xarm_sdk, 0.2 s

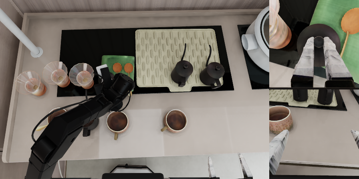R 130 -322 136, 98 7 -17, 7 -100 4, 101. L 448 108 64, 73 25 -64, 31 -95 -2, 16. Camera 154 -1 853, 30 -1 -95, 0 -100 1
right.set_servo_cartesian([129.8, -321.7, 135.7, 168.3, -79.7, 15.8])
right.set_gripper_position(850)
left.set_servo_cartesian([447.5, 108.0, 64.4, -178.5, -50.3, 17.1])
left.set_gripper_position(133)

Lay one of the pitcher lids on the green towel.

right.set_servo_cartesian([129.8, -321.7, 135.6, 168.3, -79.7, 15.7])
left.set_servo_cartesian([447.6, 108.2, 61.2, -178.1, -50.1, 16.8])
left.set_gripper_position(0)
